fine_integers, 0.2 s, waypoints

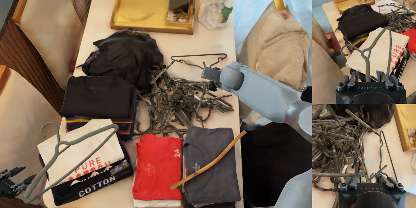R 685 -385 154, 54 0 -84, 74 -49 47, 34. L 449 338 246, 51 -48 -71, -73 -68 -6, 45. Camera 98 -4 1227, 44 -12 -89, -26 -97 0
68529,-38500,15386,23921,14050,6961,3417,44901,33834,24555,24570,-11071,10492,4469

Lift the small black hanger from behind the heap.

73279,-39594,12433,24109,11991,7742,3270,44899,33837,24552,24577,-11083,10492,4550
